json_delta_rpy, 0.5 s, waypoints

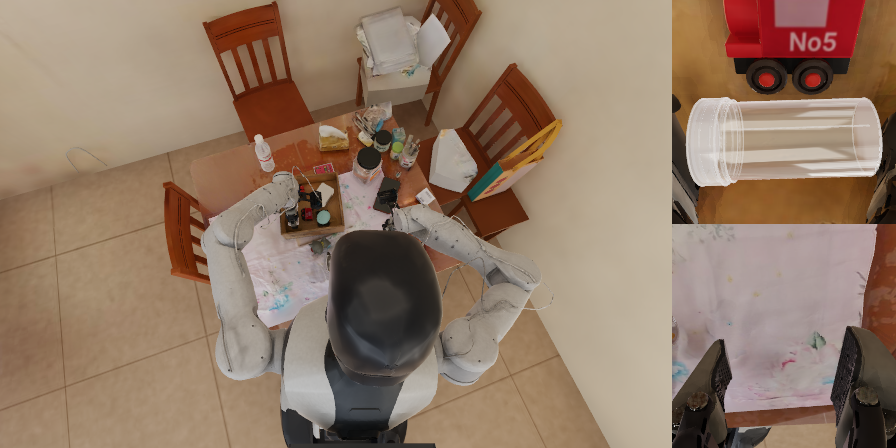R 425 -164 131, 26 7 -96, 29 -96 1, 65. L 500 218 32, 0 -4 -100, -99 -11 0, 105. Camera 35 58 1255, 33 -1 -94, 1 -100 1

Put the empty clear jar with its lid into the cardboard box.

{"right": {"position": {"x": -0.1, "y": 0.0, "z": 0.0}, "grip": 0.55}, "left": {"position": {"x": -1.5, "y": 0.4, "z": -3.4}, "rotation": {"roll": 0.3, "pitch": -0.3, "yaw": 0.0}, "grip": 0.97}}
